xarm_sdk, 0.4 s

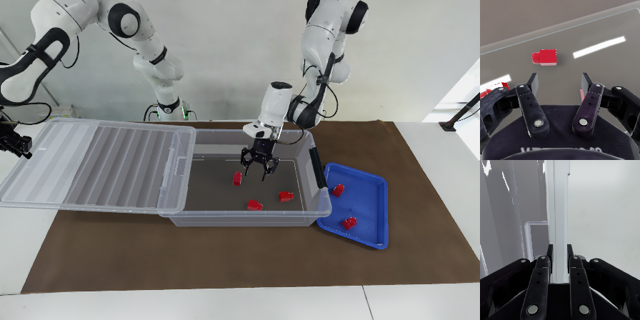R 535 -785 217, 1 -3 -100, -4 -100 3, 20. L 580 25 134, 43 -22 -88, -34 -94 6, 64. Camera 1050 -68 864, -60 4 -80, 3 100 3
right.set_servo_cartesian([535.4, -785.4, 217.5, 178.2, -0.8, -2.2])
right.set_gripper_position(196)
left.set_servo_cartesian([580.2, 24.7, 133.9, 176.0, -28.7, -18.2])
left.set_gripper_position(612)

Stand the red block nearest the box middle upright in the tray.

right.set_servo_cartesian([535.4, -785.4, 217.5, 178.2, -0.9, -2.2])
right.set_gripper_position(0)
left.set_servo_cartesian([572.9, 8.6, 113.4, 176.9, -27.5, -16.0])
left.set_gripper_position(610)
